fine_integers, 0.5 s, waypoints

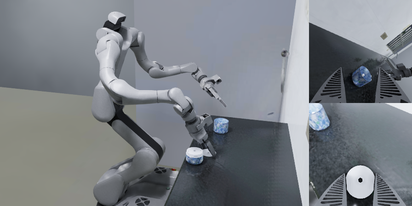R 456 -236 17, 34 37 -86, 73 -68 0, 79. L 460 218 143, 59 -74 -31, -42 -61 67, 100. Base. Camera 660 -1848 874, -28 90 -34, 95 30 0
45551,-23624,1698,-26071,-11388,-7049,7942,45969,21787,14290,20104,-1155,9693,10037,0,0,0

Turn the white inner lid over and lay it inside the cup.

45206,-23467,3023,-26080,-11397,-6976,7329,45970,21787,14275,20106,-1149,9690,10186,0,0,1
